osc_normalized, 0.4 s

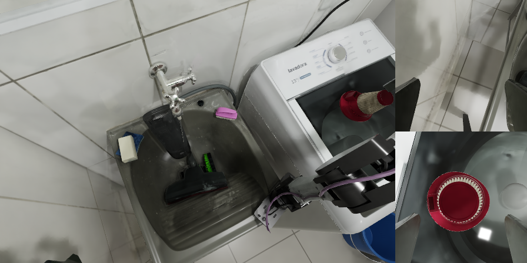R -37 -636 250, 11 -79 -60, -97 6 -26, 87. L 272 272 317, 84 0 -54, 0 -100 0, 87. Camera 150 18 781, 27 -28 -92, -72 -70 0

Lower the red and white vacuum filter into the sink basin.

[0.056, -0.076, -0.231, -0.039, -0.001, -0.009, -1.00, 0.000, 0.000, 0.000, 0.000, 0.000, 0.000, -1.00]
